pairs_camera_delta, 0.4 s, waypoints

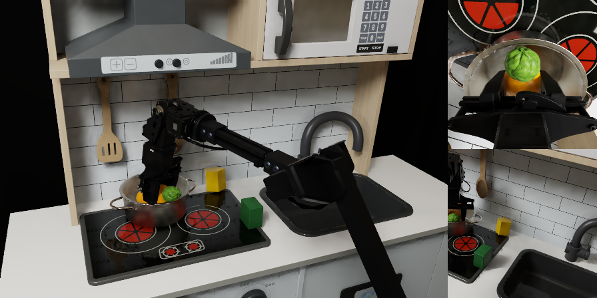R -113 78 720, -19 86 47, -56 30 -77, 36. Camera 467, 3 -92 -39

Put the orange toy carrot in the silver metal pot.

position x=-2 y=+1 z=-2 rotation rx=+0.6 ry=+0.0 rz=-0.2 grip=-36
